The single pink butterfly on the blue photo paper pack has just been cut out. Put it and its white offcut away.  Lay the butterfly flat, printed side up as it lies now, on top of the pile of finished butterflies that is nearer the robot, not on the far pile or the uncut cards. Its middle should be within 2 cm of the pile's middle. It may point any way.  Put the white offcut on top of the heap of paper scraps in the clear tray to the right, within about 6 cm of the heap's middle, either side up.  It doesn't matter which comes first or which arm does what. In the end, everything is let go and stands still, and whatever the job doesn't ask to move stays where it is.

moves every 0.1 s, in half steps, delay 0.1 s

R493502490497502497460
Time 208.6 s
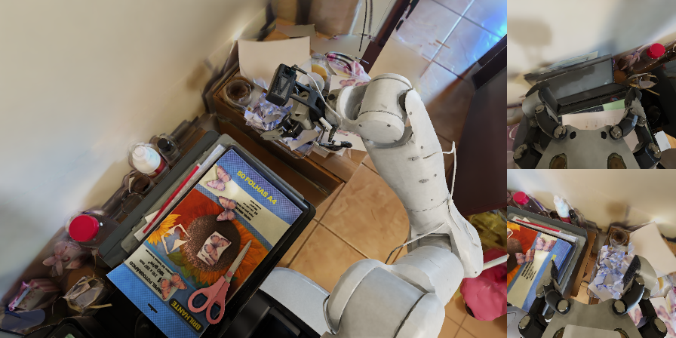C572 R504659335422556526533502594120e592664260 L360661202452560564582505557120e428666107

R489504480495504494460
R477506458491506487460e525466507
R468510442485510481477e532450517
R459512424482510475489
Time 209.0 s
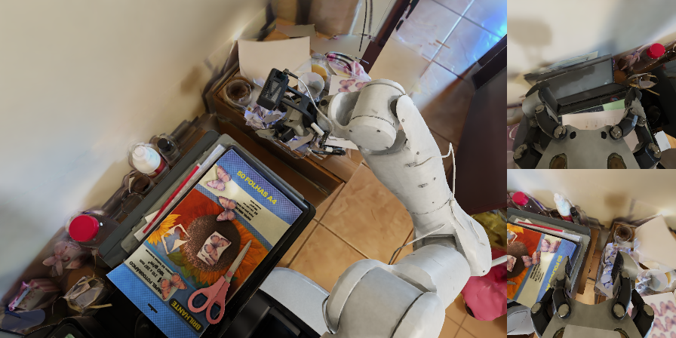C572 R499660328428564527540507591068e594659263 L360661202452560564582505557120e428666107

R456514415480512475500
R452512411480510475500
R452512413481510474500e497402585
R454510415481512474500e482384596
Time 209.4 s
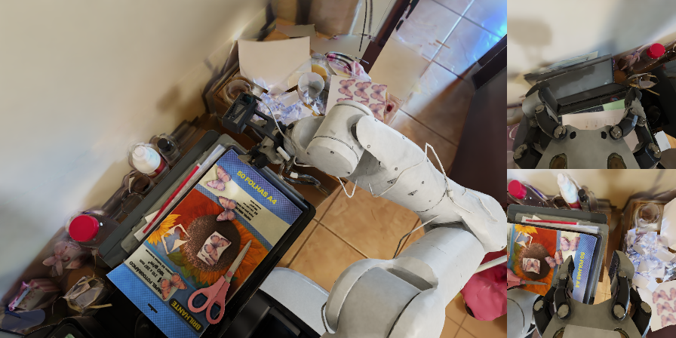C572 R490662312443579522552514584066e593645276 L360661202452560564582505557120e428666107

R456514415480510472500
R456514415480510472500
R456512421483512472500
R457512422483512472500
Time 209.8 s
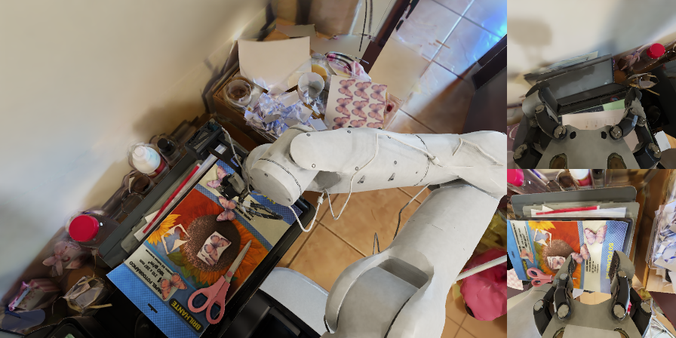C572 R480665294461591513564517575066e583619292 L360661202452560564582505557120e428666107

R459512424483512472500
R460512428484518471500e363298497
R456514421481522468500e342326483
R451518412479524465500e327362475
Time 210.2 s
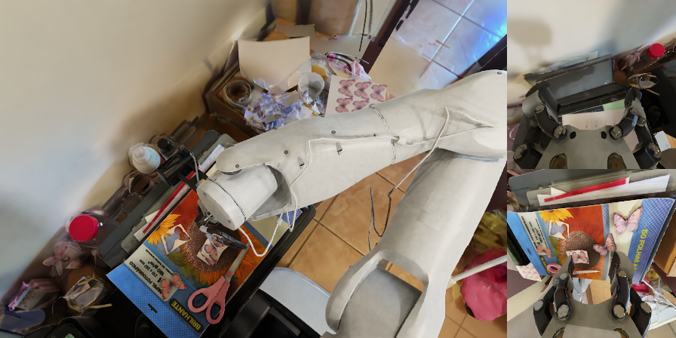C572 R473668280475597502571517568066e561591297 L360661202452560564582505557120e428666107

R445520403477522464500e323400471
R443522403477518467500e333436467
R448522415480514472500
R455522425481514477500
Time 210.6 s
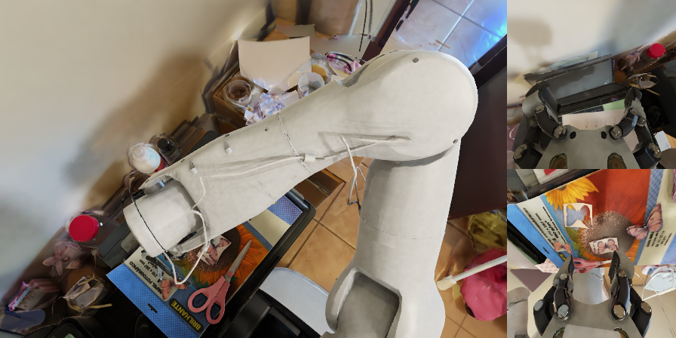C572 R463672262497599487584510554066e532575291 L360661202452560564582505557120e428666107

R456522423481514477500e388486454
R461522435484512480500e403482446
R469520452489510483500
R480516467492508488500
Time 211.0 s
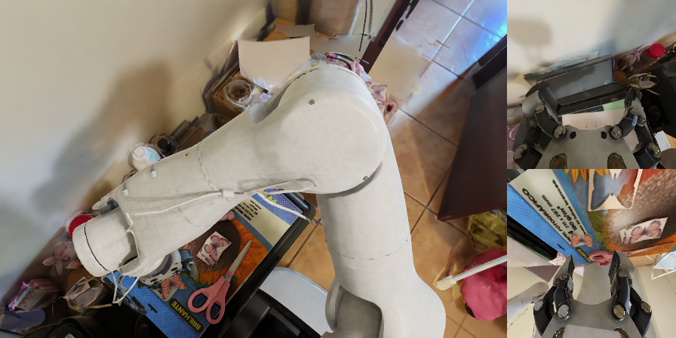C572 R455677248510596474589503545066e514573284 L360661202452560564582505557120e428666107

R487512477493504493500e460490463
R493504490496502496500e478484468
R498502504
hold
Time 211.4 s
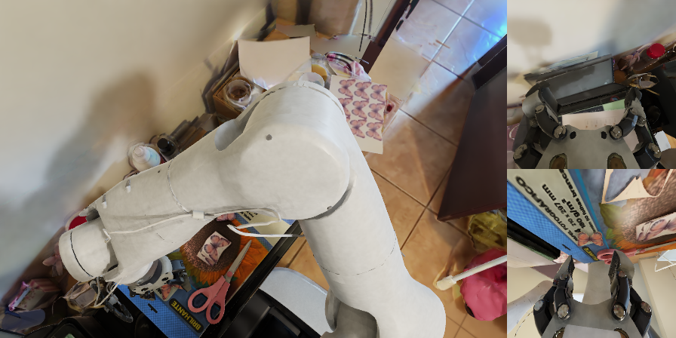C572 R453678245513595471590501543066e507572279 L360661202452560564582505557120e428666107

hold
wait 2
R499510501
R494522503
R496530501e474494469
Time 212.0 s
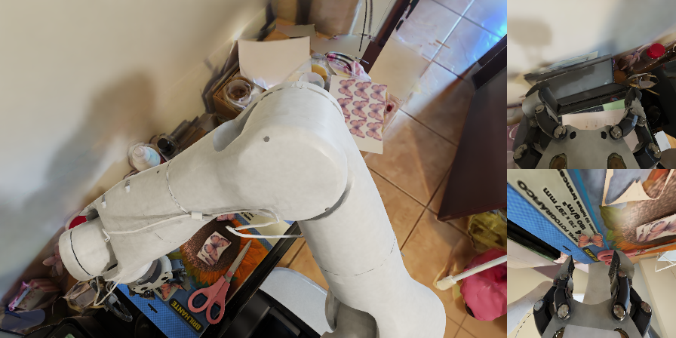C572 R453680245512595471590502543066e506572278 L360661202452560564582505557120e428666107

R497530500e472488461
R500518506
R498514504
R500516500e484494474
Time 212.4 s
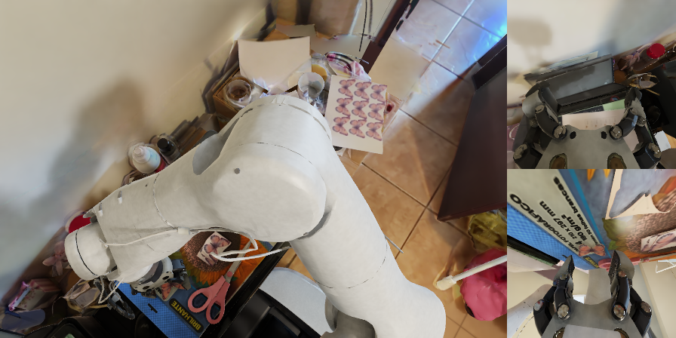C572 R452684245512595471590501543066e502572273 L360661202452560564582505557120e428666107

R503514500e484488465
R503508506
R500508503
R500506500500502500494
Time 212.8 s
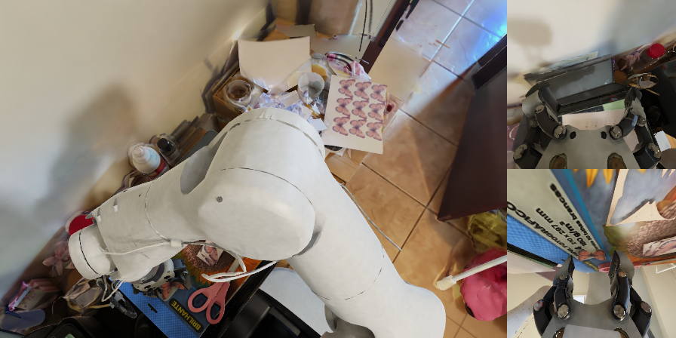C572 R452686245513595471590501543066e500571270 L360661202452560564582505557120e428666107

R501504499500502500494e495496488
R503502500500500500489e495496488
R504502502501498499489
R504502502501500499489
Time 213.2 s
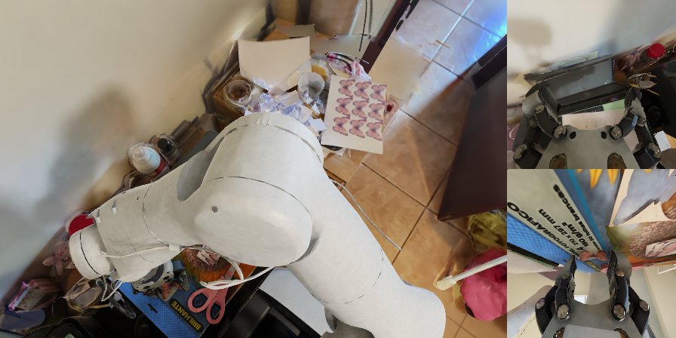C572 R451687245512595470591502542053e500570269 L360661202452560564582505557120e428666107

R506504503501500499489
R506504503501500499489
R506504503501500499489
R506504503501500499489
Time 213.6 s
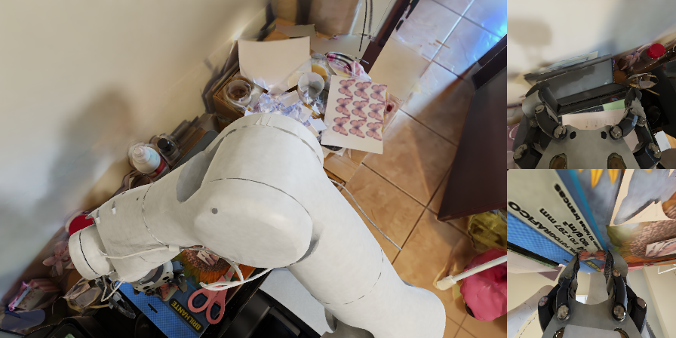C572 R451686245511595470591502542046e500570268 L360661202452560564582505557120e428666107

R506504503501500499494
R506504503501500499494
R506494503501498499494
R504484502501498499504
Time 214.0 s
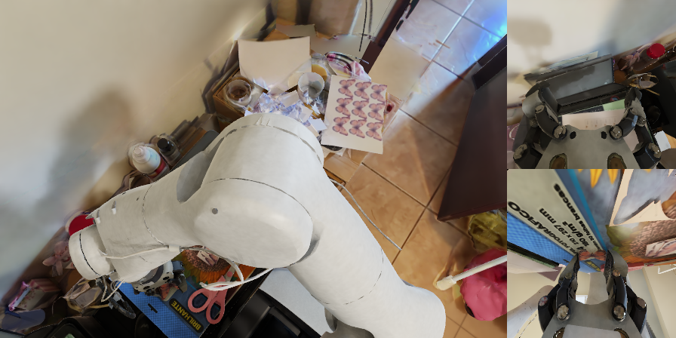C572 R452686245512595471590501543046e500570268 L360661202452560564582505557120e428666107

R500486500
R497492497
R499496499
R499498499
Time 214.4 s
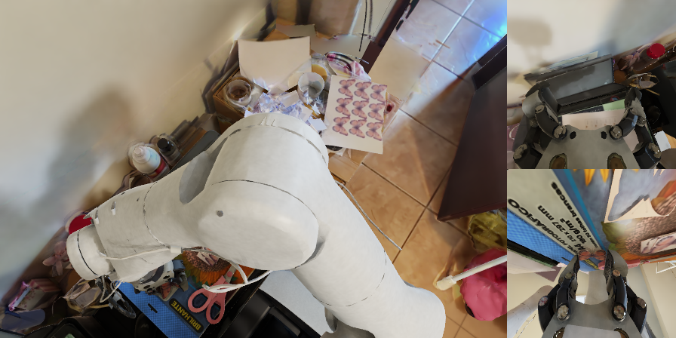C572 R452685246513595472590501543046e500569268 L360661202452560564582505557120e428666107

R497498497e497496491
R499498496e497496491
hold
hold
hold
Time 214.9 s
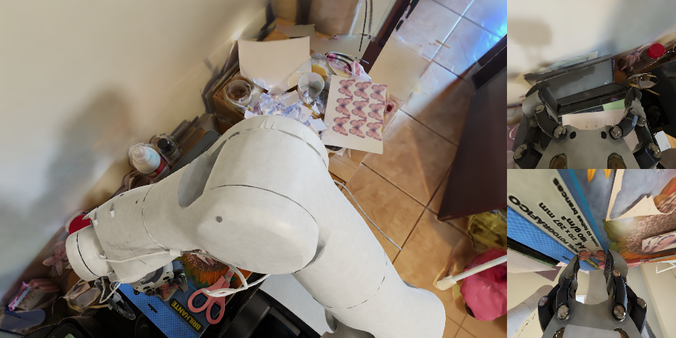C572 R452685245512595471590501543046e501568267 L360661202452560564582505557120e428666107

R501484504500500500506
R503468506
R525464539
R549466567e553470510
R565482593e560476521
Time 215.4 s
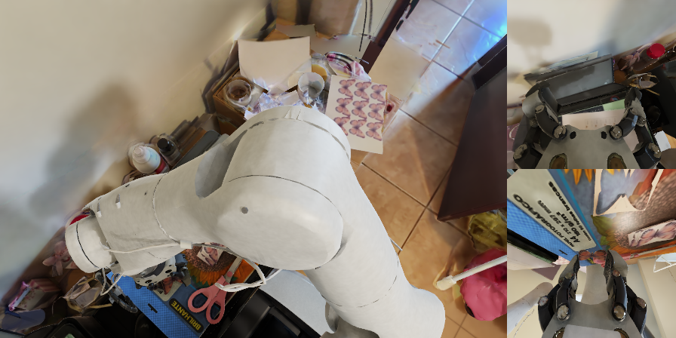C572 R457678252513595471590501544046e508565269 L360661202452560564582505557120e428666107

R571494603
R574500603
R574500600
R565500587
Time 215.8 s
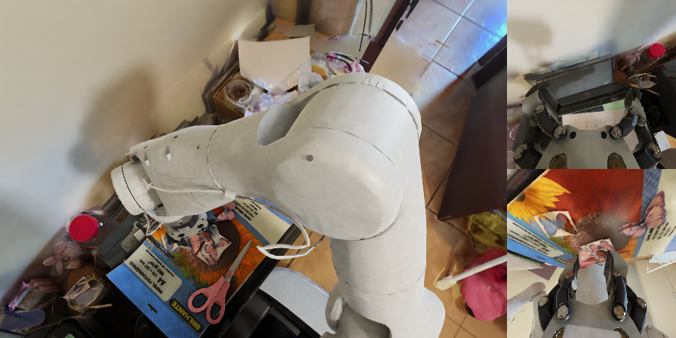C572 R472678274513595472590501544046e519563275 L360661202452560564582505557120e428666107

R554500576
R538500552e533508524
R524500535e526508519
R509498513
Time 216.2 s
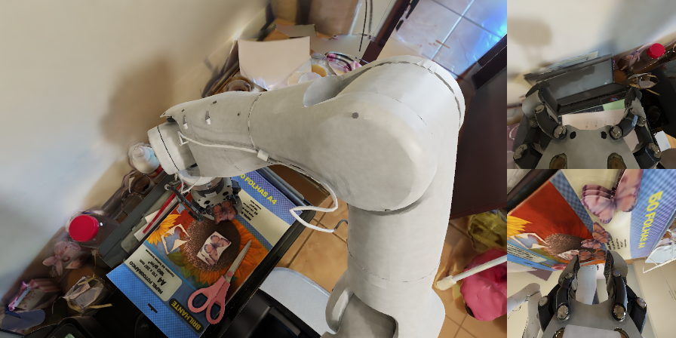C572 R481678285513595472590501543046e526564280 L360661202452560564582505557120e428666107

R503498506
hold
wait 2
R500508503500500500490
R498518504
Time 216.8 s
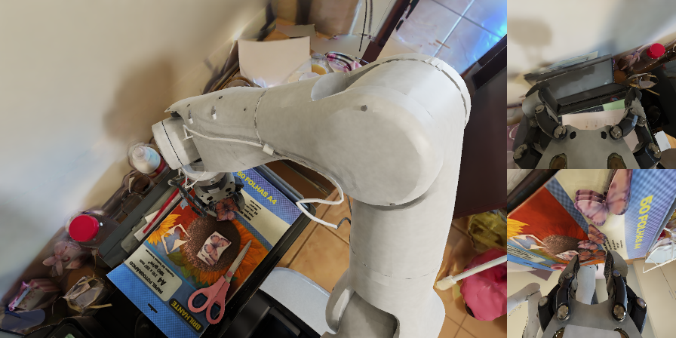C572 R481678286512595471590501543046e527564281 L360661202452560564582505557120e428666107

R500524503
R501526501
R500520500
R501514499
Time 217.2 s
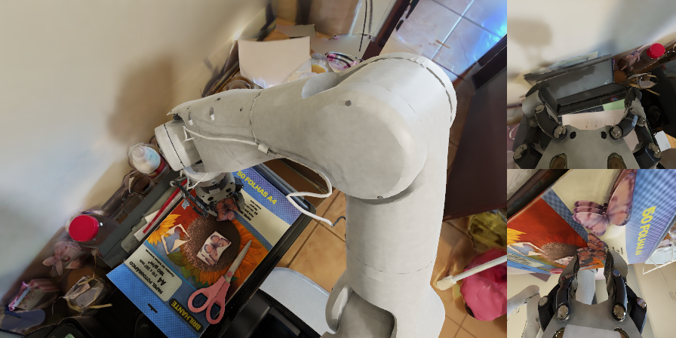C572 R481683287513595472590501543046e526566282 L360661202452560564582505557120e428666107

R500508500499502499514
R499504499499502499510
R500502500500500500506
hold
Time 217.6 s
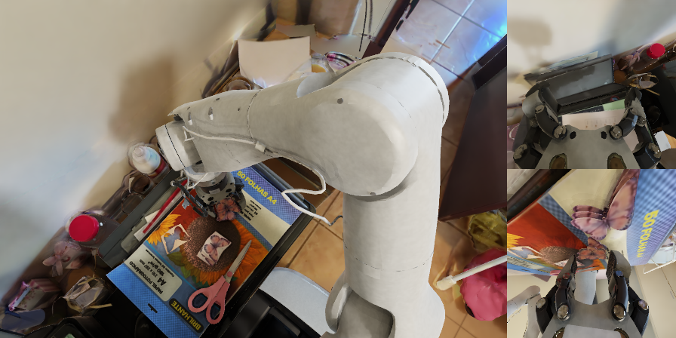C572 R481684287512595471591501542055e525567283 L360661202452560564582505557120e428666107

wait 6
R497486497
R494470497
R461468479500496500515
R429474462500492500515
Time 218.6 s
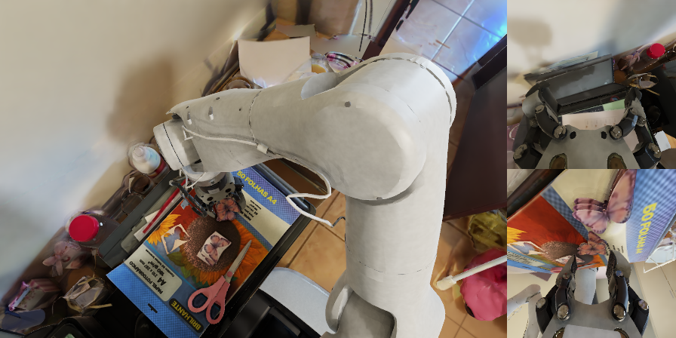C572 R478679286513595472590500543061e523566281 L360661202452560564582505557120e428666107

R407488447499488501509
R399498444499488501500e428524490
R410502447500488500500e434528491
R424504453499490501500
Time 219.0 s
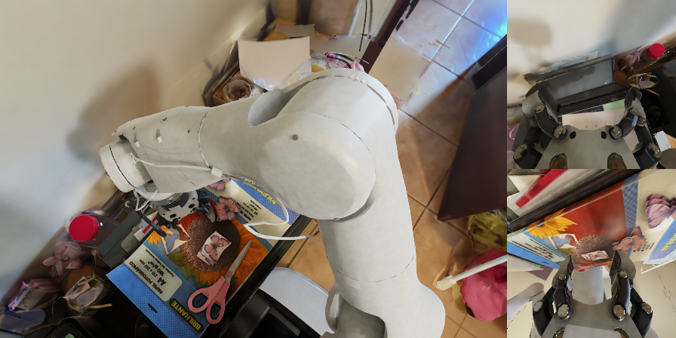C572 R459678275515595473587501550069e512568278 L360661202452560564582505557120e428666107

R447502467497494500500
R465502478
R482500489
R493500493
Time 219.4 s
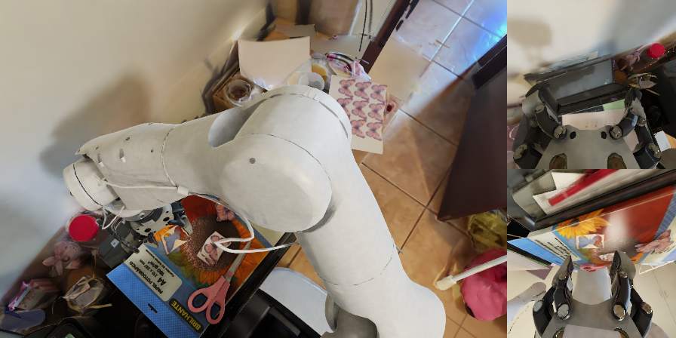C572 R452678271516595473585501552069e506571276 L360661202452560564582505557120e428666107

hold
hold
hold
hold
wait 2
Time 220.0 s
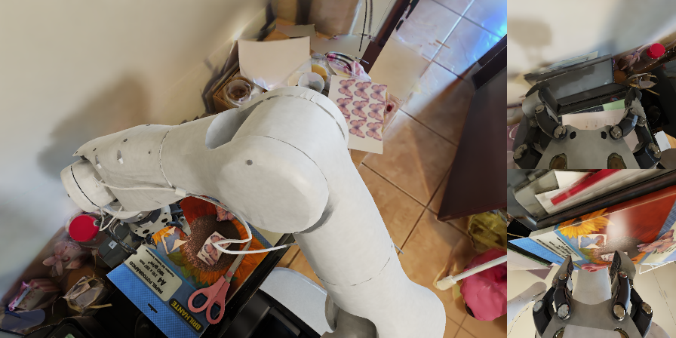C572 R451678271516595472585501552069e505572276 L360661202452560564582505557120e428666107

hold
R501510499
R501522499
R501530499
R503530497
R503518500
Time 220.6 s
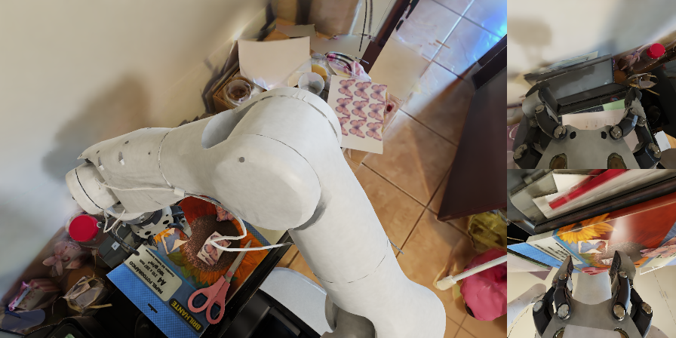C572 R451683270515595472585501552069e503573277 L360661202452560564582505557120e428666107

R503516500
R501518501e489502494
R501514501e490500490
R503510506
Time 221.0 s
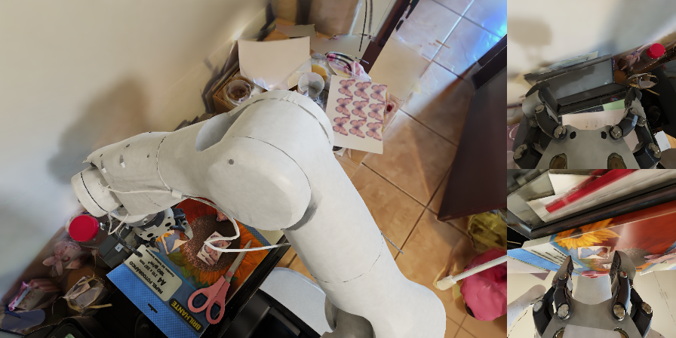C572 R452686270516595472585501552069e502575277 L360661202452560564582505557120e428666107

R501508504
R501506504503500500494
R500504503501500501494
R501502501500500500489
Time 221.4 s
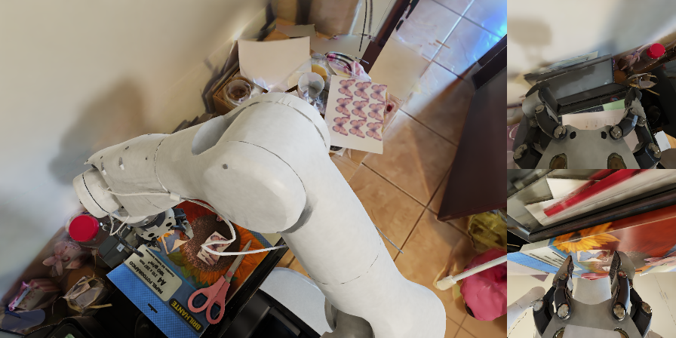C572 R451687270515595472585502552065e501575277 L360661202452560564582505557120e428666107

R503502503501500499489
R503502503501500499489
R506502503501500499489
R506502503501500499489
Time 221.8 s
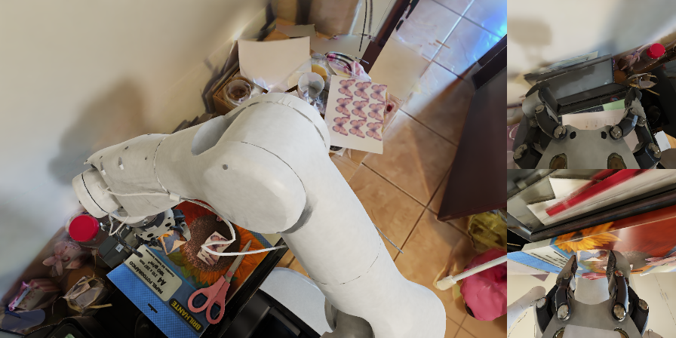C572 R451686270515595472585502552051e501575276 L360661202452560564582505557120e428666107

R506504503500500500489
R503502503500500500494
R503502503501500499494
R503492503501500499494
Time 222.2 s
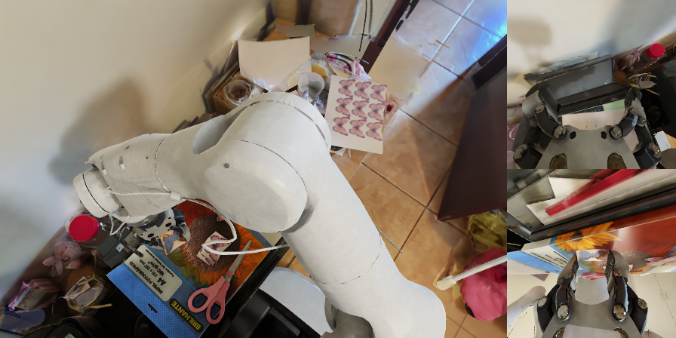C572 R451687270515595472585502552051e502575276 L360661202452560564582505557120e428666107

R503482503501500499504
R501486501
R499494501
hold
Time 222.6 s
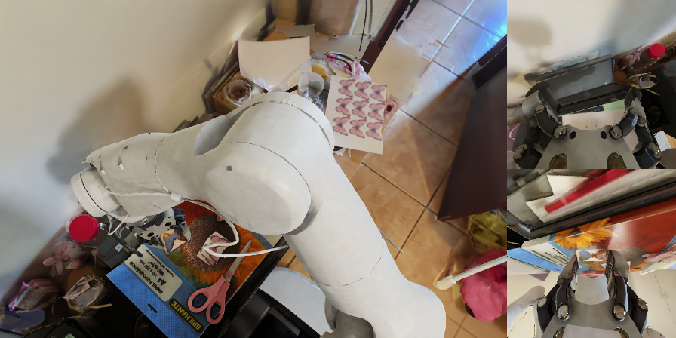C572 R452685270516595473585501552051e502573276 L360661202452560564582505557120e428666107

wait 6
R500482503500500500506
R504468504
R526462536
R551462564
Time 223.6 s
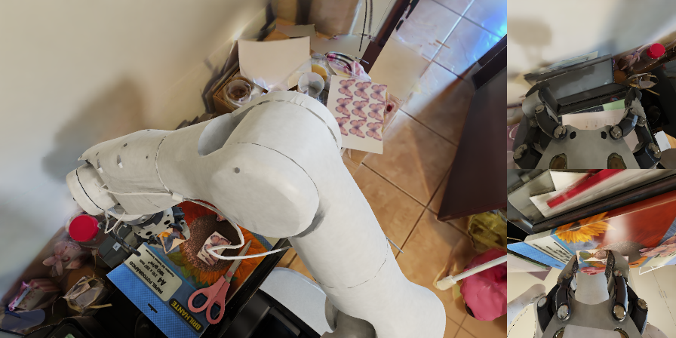C572 R454680272516595473585501553051e506571276 L360661202452560564582505557120e428666107

R570476587
R577490595
R581498596
R580500595e565510543
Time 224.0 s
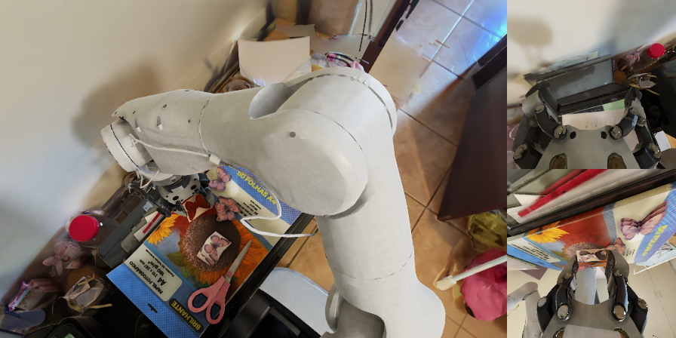C572 R469676291516595473585501553051e517569281 L360661202452560564582505557120e428666107

R581502596e565516543
R577502595
R579502596
R580502598
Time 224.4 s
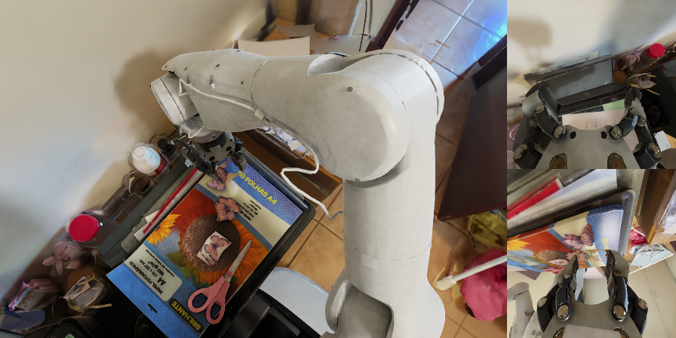C572 R485677311516595473585501553051e528571288 L360661202452560564582505557120e428666107

R580502598
R580502598
R581504596
R583504598
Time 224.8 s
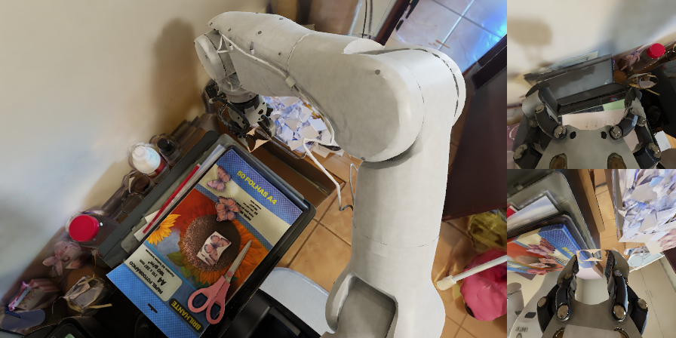C572 R502677331516595473585501553051e535576294 L360661202452560564582505557120e428666107

R576514590
R569526583
R554544561
R542556545
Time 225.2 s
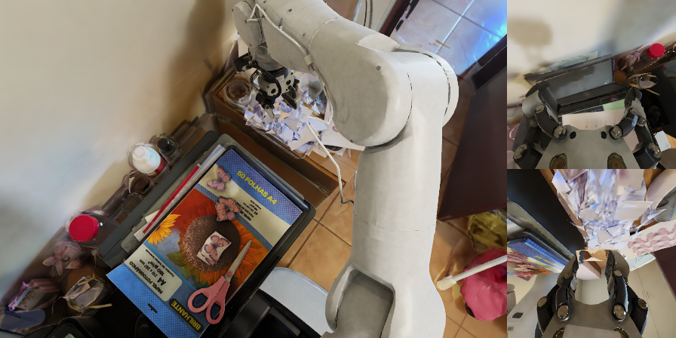C572 R515681348515595473585501553051e537585299 L360661202452560564582505557120e428666107

R522558523
R508554509
R501540501
R501528499
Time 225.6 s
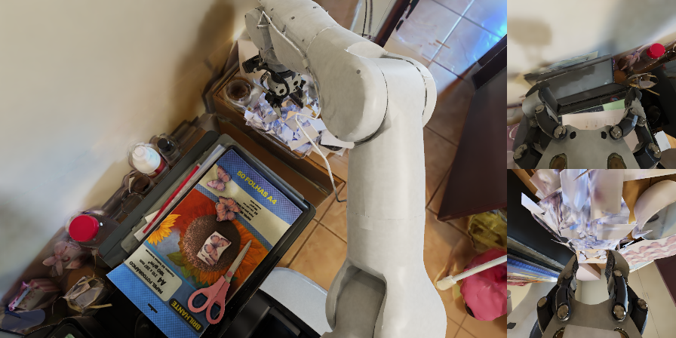C572 R519691351516595473585500552051e536592303 L360661202452560564582505557120e428666107

R497514500
R496506498
R497502500
hold
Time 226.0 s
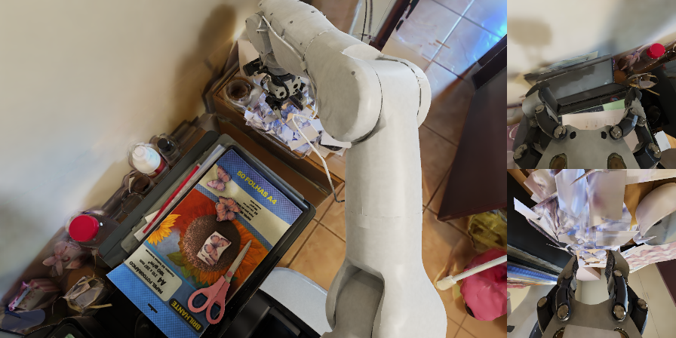C572 R519692352516595473585500552051e536593303 L360661202452560564582505557120e428666107

hold
R497502497499500501518
R499500499499500501518
R500500500500500500512
hold
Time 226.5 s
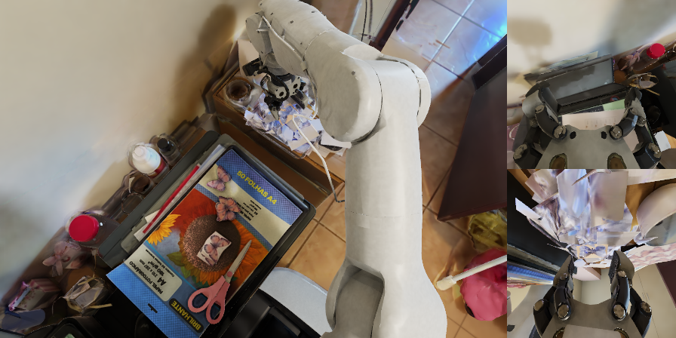C572 R518692351516595473585501552067e536593303 L360661202452560564582505557120e428666107

hold
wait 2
R500482500
R500464500
R501438501
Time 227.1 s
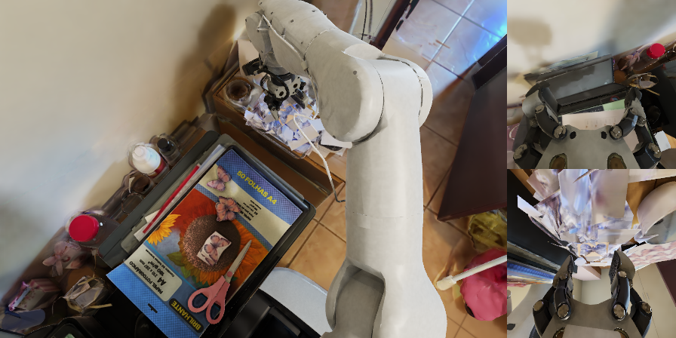C572 R518689351515595473585501552067e537591302 L360661202452560564582505557120e428666107

R501422501
R500430503
R500446503
R503472500
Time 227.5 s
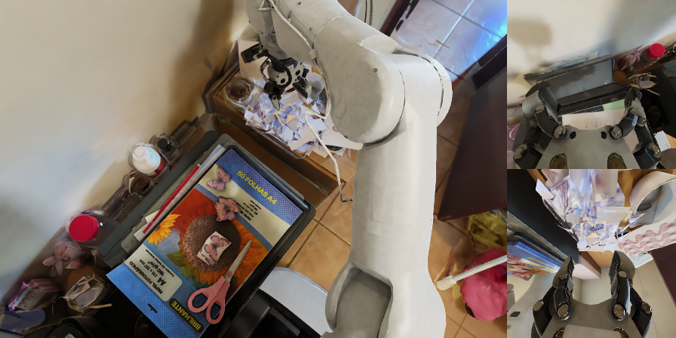C572 R518676351515595472585501552067e538586300 L360661202452560564582505557120e428666107

R503490503e490494495
Re490498498
R504500502
hold
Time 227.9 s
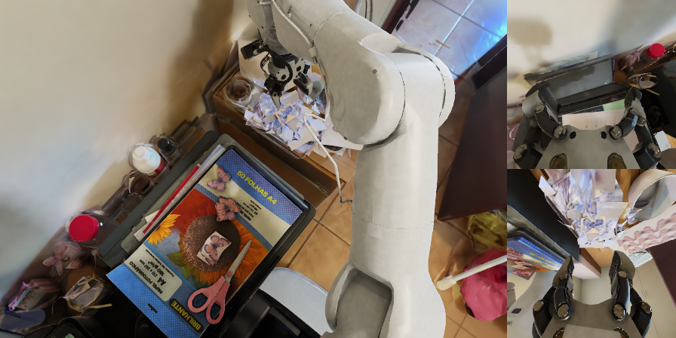C572 R518675351515595473585501552067e537584299 L360661202452560564582505557120e428666107

hold
hold
hold
hold
